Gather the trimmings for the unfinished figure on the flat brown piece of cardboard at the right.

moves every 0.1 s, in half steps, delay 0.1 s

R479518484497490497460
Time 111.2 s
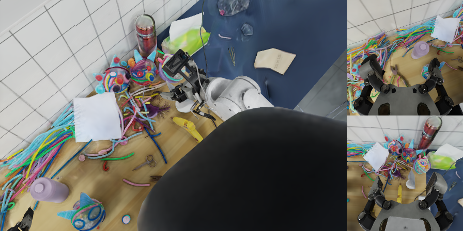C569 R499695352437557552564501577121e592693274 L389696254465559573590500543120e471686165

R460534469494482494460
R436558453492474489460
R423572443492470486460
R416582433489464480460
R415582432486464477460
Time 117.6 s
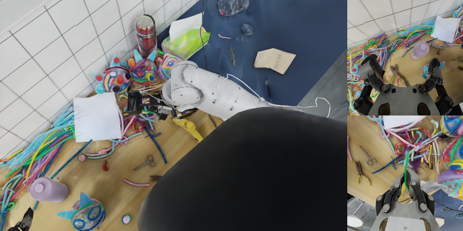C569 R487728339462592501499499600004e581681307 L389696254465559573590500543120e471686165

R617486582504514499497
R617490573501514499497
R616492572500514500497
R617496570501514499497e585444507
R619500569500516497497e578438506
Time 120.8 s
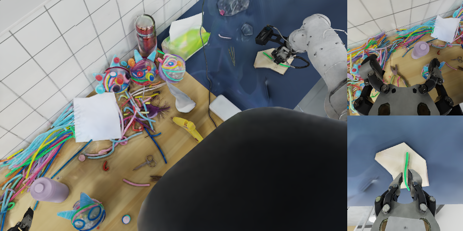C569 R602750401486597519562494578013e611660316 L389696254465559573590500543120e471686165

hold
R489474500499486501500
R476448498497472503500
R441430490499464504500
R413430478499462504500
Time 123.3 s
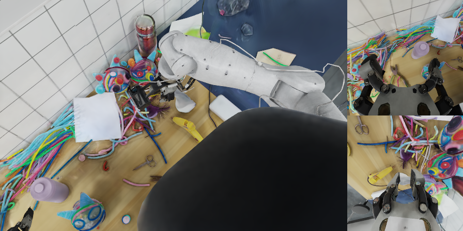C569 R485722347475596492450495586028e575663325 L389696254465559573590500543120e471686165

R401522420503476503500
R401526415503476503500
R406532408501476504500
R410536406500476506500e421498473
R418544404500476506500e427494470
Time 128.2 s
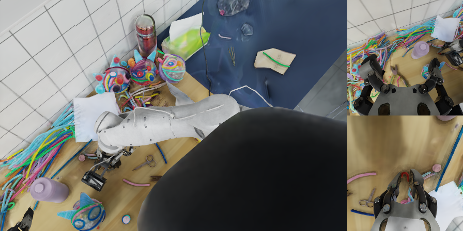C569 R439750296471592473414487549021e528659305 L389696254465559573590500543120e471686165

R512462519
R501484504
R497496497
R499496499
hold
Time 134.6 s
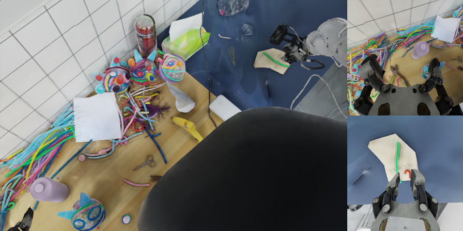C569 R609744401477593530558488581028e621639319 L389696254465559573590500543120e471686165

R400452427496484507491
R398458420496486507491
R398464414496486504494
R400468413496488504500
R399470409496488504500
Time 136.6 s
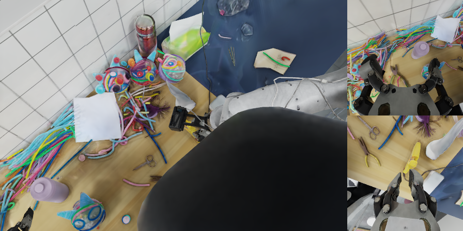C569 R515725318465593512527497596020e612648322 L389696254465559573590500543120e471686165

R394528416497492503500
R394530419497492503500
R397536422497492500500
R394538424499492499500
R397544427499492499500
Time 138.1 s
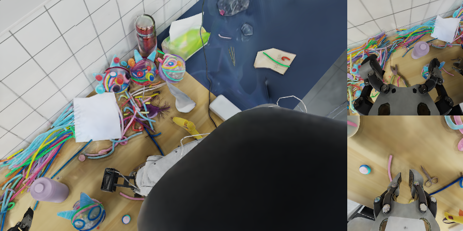C569 R466748281464593505515501599020e561680307 L389696254465559573590500543120e471686165

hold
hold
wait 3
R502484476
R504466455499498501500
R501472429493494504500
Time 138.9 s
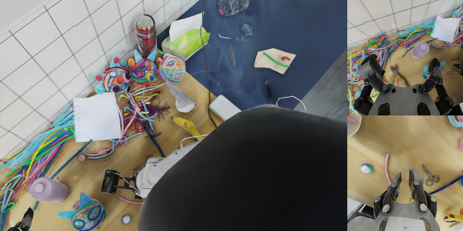C569 R466747278464593505515501599020e561680306 L389696254465559573590500543120e471686165

R503492425491496505500
R505516442490496501500
R505528465490496498500
R503520492494500497500
R501506499
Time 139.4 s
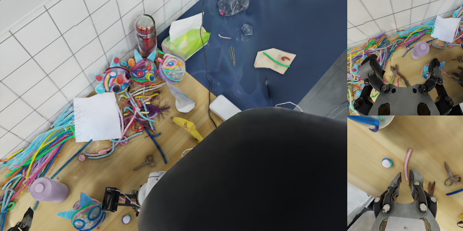C569 R467748265463593496511508599020e561683303 L389696254465559573590500543120e471686165

hold
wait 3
R496502504
R491506503
R491506503
R493506501
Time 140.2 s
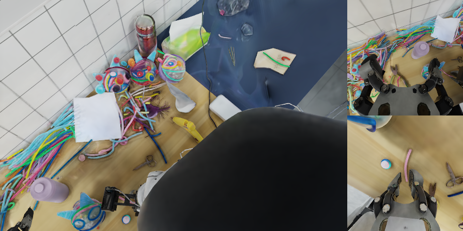C569 R466749265463593496512509599020e560683302 L389696254465559573590500543120e471686165

R493508501
R494506500
R496508499
R494512500
R497510500
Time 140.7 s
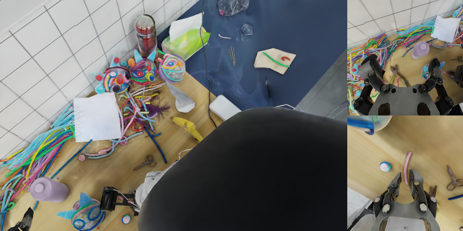C569 R465751266463593496511509599020e559683301 L389696254465559573590500543120e471686165

R500508500
R500508500
R500510500
R500512500
R500500500
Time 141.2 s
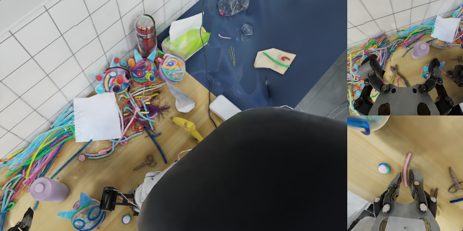C569 R464752266463593496511509599020e559684300 L389696254465559573590500543120e471686165

R500500500
hold
hold
R501500501501500501480
R501500501501500501480
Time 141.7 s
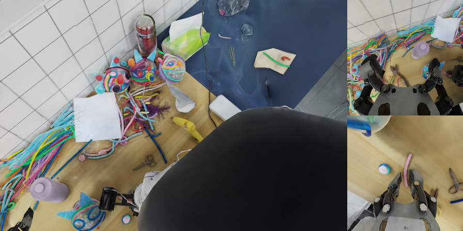C569 R464752266463593496511509599015e558684300 L389696254465559573590500543120e471686165

R500500500500500500491
R499500499500500500495
R500500500500500500495
R500500500500500500495
R503490500
R504480501
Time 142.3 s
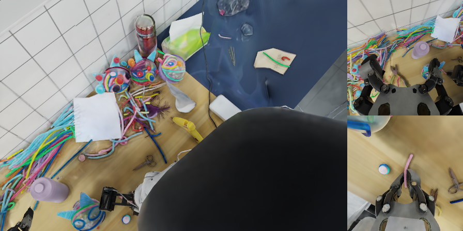C569 R464752266463593496512509599006e559684300 L389696254465559573590500543120e471686165

R517462503
R528448503
R518464502
R504486501
hold
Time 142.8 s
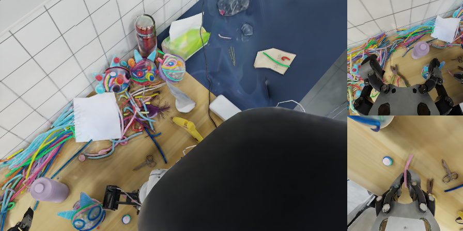C569 R468745266463593496512509599006e562682304 L389696254465559573590500543120e471686165

hold
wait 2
R518480516501502501495
R539460532503506500495
R564446558504510501495
R578442575504510501495
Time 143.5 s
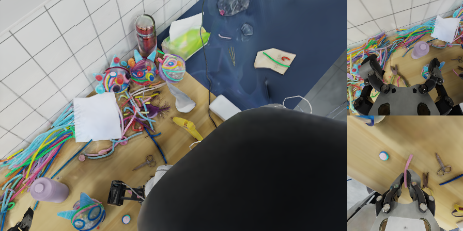C569 R474740270463593498514507599006e568680308 L389696254465559573590500543120e471686165

R589450589503510500495
R590456591501512501495e614460532
R593464594501512501495e620456521
R596470591503510500495
R597474595503510500495
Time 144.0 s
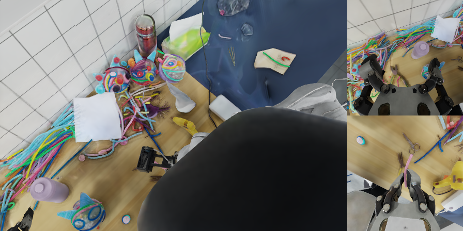C569 R496729292462593504523506597006e593669317 L389696254465559573590500543120e471686165

R597476595501510499495
R598482600501512499495
R597484601503512500495
R600490601504510499495
R600494601503510497495
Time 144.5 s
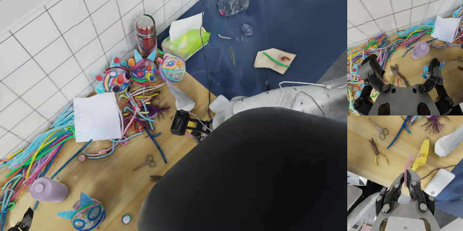C569 R520723316462592507531505595006e618646318 L389696254465559573590500543120e471686165

R601500602503512497495
R601502605503512497495
R603508604501512496495
R604510605503512494495
R604514603503512494495
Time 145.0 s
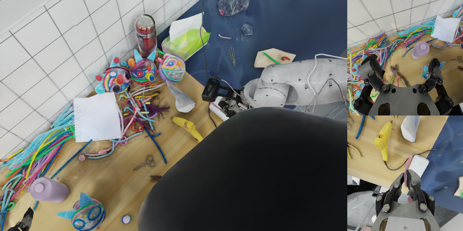C569 R543723340463592511539504592006e629623314 L389696254465559573590500543120e471686165

R603518601503512497495
R601522600503512497495e496476501
R601526600501512496495e493492507
R600530598501512496495
R596534600503512497495
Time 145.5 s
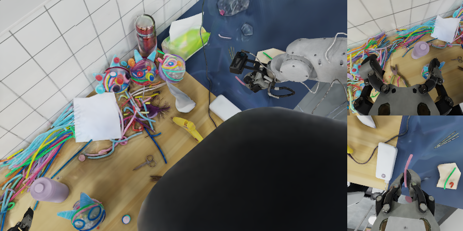C569 R567728365466593516547502589006e629617313 L389696254465559573590500543120e471686165

R593538599503512497495
R591542598503514497495
R589550595506514497495
R584556594506514497495
R562554573504514499495
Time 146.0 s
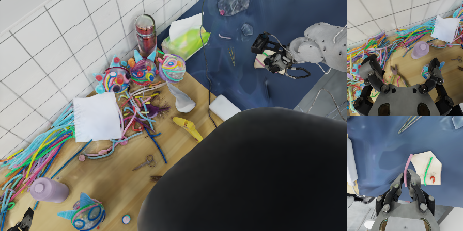C569 R590739388471593521554498584006e627631315 L389696254465559573590500543120e471686165

R543550556504514499495
R522542532504510499495
R512534516504508499495
R504518507
R501508501
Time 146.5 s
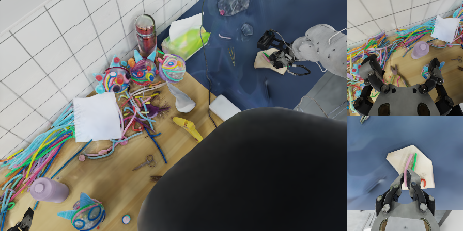C569 R598750397475593527561494579006e621645317 L389696254465559573590500543120e471686165

hold
hold
hold
R500500500501502501514
R500500500501500501508
R500500497500500500506
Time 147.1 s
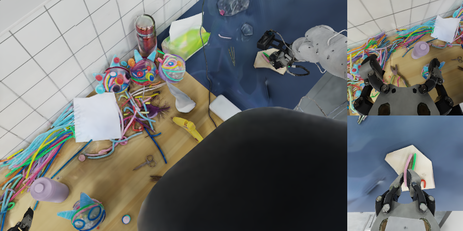C569 R598750398475593528562493578011e621646317 L389696254465559573590500543120e471686165

hold
hold
hold
R483474494501492504500
R468448487503484506500
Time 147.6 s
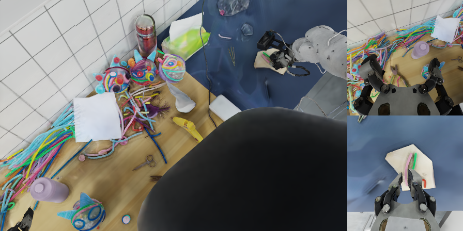C569 R598749397474593528561494579014e622645317 L389696254465559573590500543120e471686165

R436438470504482504500
R406442454506482506500
R384454440501480507517
R385462438500480506517
R380466438503482506512
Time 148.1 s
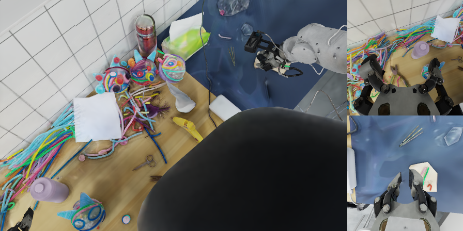C569 R578736388466590526549494587024e627632316 L389696254465559573590500543120e471686165

R378466442503484506500
R377472441503484506500
R372472442504486507500
R371476438501486507500
R373478439501484507500
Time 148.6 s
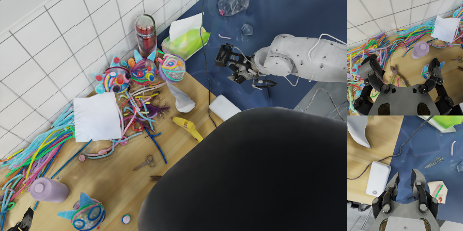C569 R549730373460589523538493592031e626633316 L389696254465559573590500543120e471686165

R371480441501484507500
R371480441503486509500
R371482441503486509500
R373484439501486507500e448588500
R371488438500486508500e436590497
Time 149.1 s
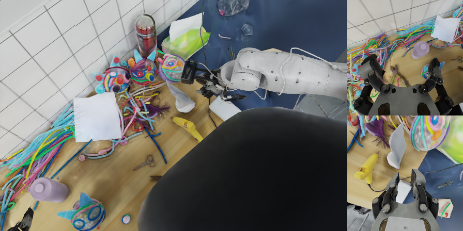C569 R520727359454587519527493596031e617648318 L389696254465559573590500543120e471686165

R371490438498488510500
R373494439500488508500
R374496441501488507500
R375500439501488507500
R375502439501488507500
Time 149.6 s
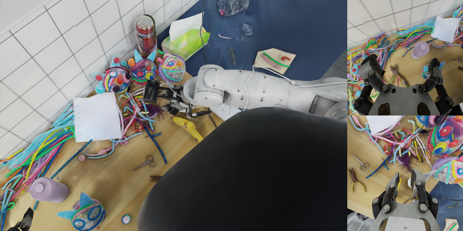C569 R489726343447584514516494598031e598667318 L389696254465559573590500543120e471686165

R377508438500488506500
R378510440500488506500
R378514440501490507500e397536471
R380516438501488507500e396530464
R381522431498488507500
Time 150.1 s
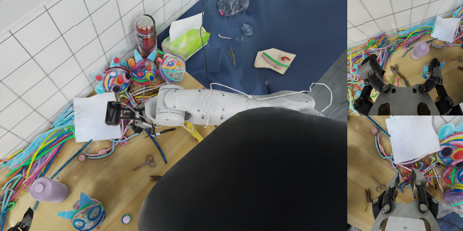C569 R459729329441580510507493600031e574676314 L389696254465559573590500543120e471686165

R382524435498490507500
R388532433501490507500
R391538433501488507500
R408544436500488506500
R422546447503490506500
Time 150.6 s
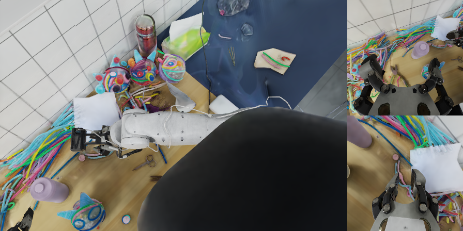C569 R430737312435576503497493600031e550678304 L389696254465559573590500543120e471686165

R454542464503492506500
R478536477501494504500
R494520494
R500508497
hold
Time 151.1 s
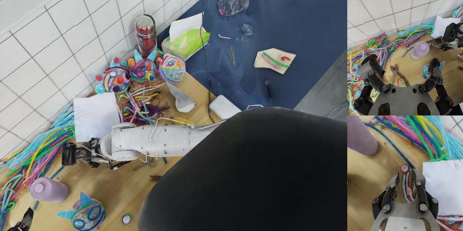C569 R422744305432573501492492599031e539676297 L389696254465559573590500543120e471686165

hold
R489508500
R477516500
R476520498
R480520500
R487520501
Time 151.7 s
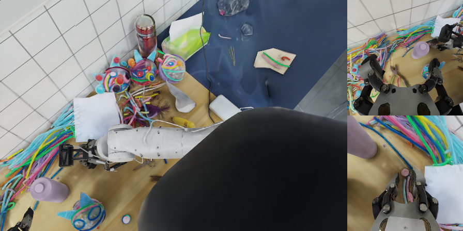C569 R418748304432573500492492599031e534674294 L389696254465559573590500543120e471686165

R491516503
R497510503501500499469
R499502501501498499469
R497498500501498499481
R499498501500500500480
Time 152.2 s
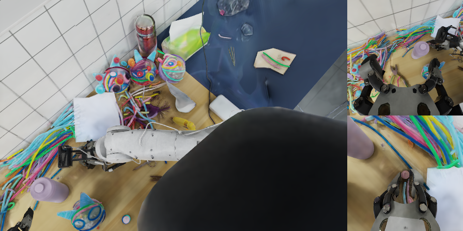C569 R417750305432573500492492599021e530672292 L389696254465559573590500543120e471686165

R500498500500500500480
R503488500
R507480499
R530462499
R552452500
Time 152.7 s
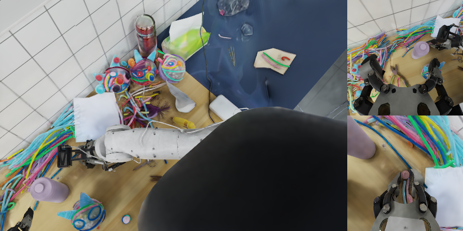C569 R418747305433574501491491599021e533673294 L389696254465559573590500543120e471686165

R538468499
R513488496
R500496497
hold
hold
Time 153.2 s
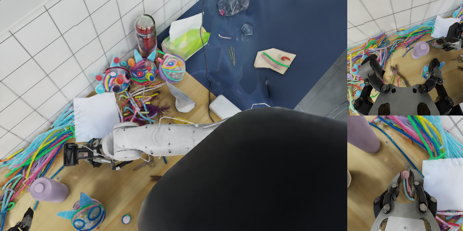C569 R424742304432574500491491599021e544677300 L389696254465559573590500543120e471686165

R518482516500504500490
R538464530500508500490
R570454550499510501490
R591454557497512500490
R606464567499512499490
R608466566499512501490
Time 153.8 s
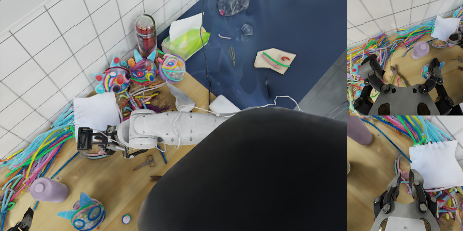C569 R439734315433574505499493600021e559679306 L389696254465559573590500543120e471686165

R613476566500512500490
R615480565500512500490e609496509
R615484565500512500490e607492502
R616488566499514501490
R616492566500514500490
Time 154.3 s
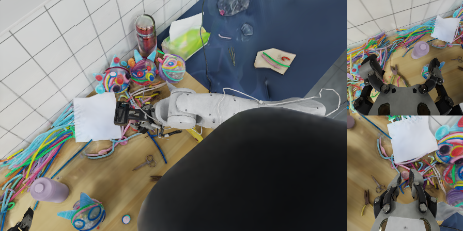C569 R467728332433574512510493599021e586677311 L389696254465559573590500543120e471686165

R617492567500514500490
R615494567500514500490
R617498567500514497490
R616500566500514497490
R616500569501514499490
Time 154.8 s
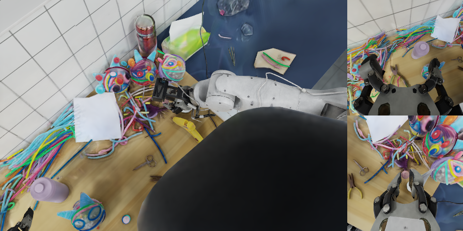C569 R495726349435574520523494597021e609666312 L389696254465559573590500543120e471686165

R617502567500514500490e568440490
R617506567499516499490e560438490
R620510570500516497490
R620510570500516497490
R620512570499516496490
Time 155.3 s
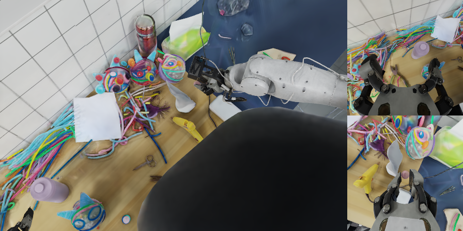C569 R523725366437573528536495593021e624650311 L389696254465559573590500543120e471686165

R620514570499516496490
R622514572501518496490
R622516569501518496490
R622518566499516496490
R622520566499516496490
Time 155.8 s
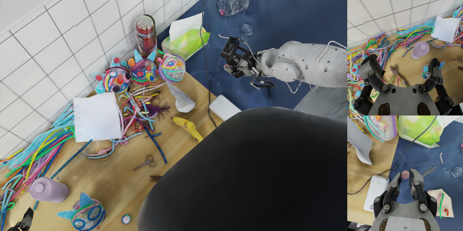C569 R551727383442573537549495587021e628633314 L389696254465559573590500543120e471686165

R623522568500518497490
R622524566500518497490
R622530563499520499490
R618530565500520500490
R612536562501522499490
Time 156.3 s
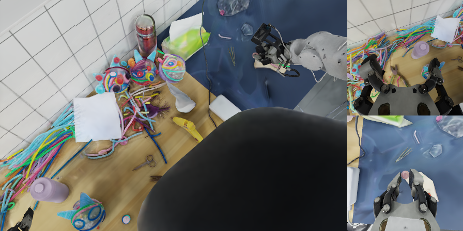C569 R581734399450575544561495579021e628637313 L389696254465559573590500543120e471686165

R609542559501524499490
R581548541501520501490e465582492
R557548528501518501490e460570499
R528538515501512501490
R515530510501510501490
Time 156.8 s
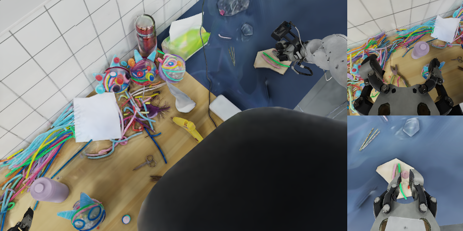C569 R602745409458575551572493569021e622655310 L389696254465559573590500543120e471686165

R504518504
R499508499
hold
hold
hold
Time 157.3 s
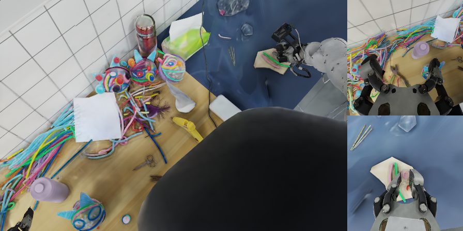C569 R603748409460575553575494566021e620658311 L389696254465559573590500543120e471686165

hold
R501498501500500500514
R501498501500500500508
R500498500500500500506
hold
hold
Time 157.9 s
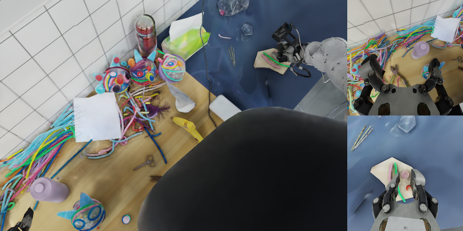C569 R603748409460575553575494566028e620657311 L389696254465559573590500543120e471686165

hold
R492472489499486501500
R482444478496474501500
R461430457493468501500
R439434434492466500500
R430450418489468497507
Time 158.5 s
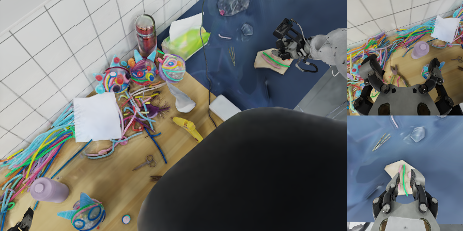C569 R597736404450575544563497578028e625646312 L389696254465559573590500543120e471686165

R431464414487472496507
R428472405486472494505
R431476400483472488500
R429472397485474490500
R416458404489476494500
